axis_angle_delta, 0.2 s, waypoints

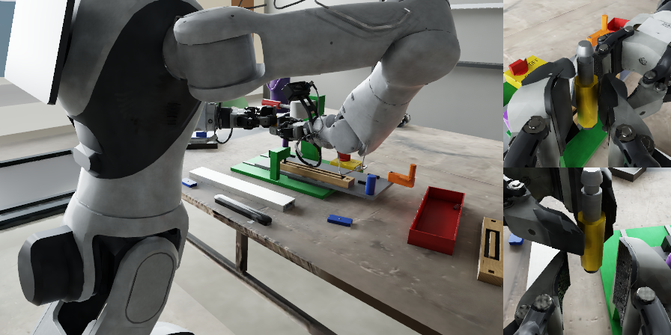R 348 -45 183, 0 99 -14, 100 0 1, 32. L 344 -33 209, 70 -71 0, -71 -70 0, 15. Camera -370 -711 445, 64 68 -36, 73 -68 0

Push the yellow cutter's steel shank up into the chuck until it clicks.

right position: -0.1 0.4 -0.1; rotation: 0.49 0.86 0.15 0.4; gripper: 0.0
left position: 0.0 0.0 0.0; rotation: -0.17 0.96 -0.22 0.1; gripper: 0.0
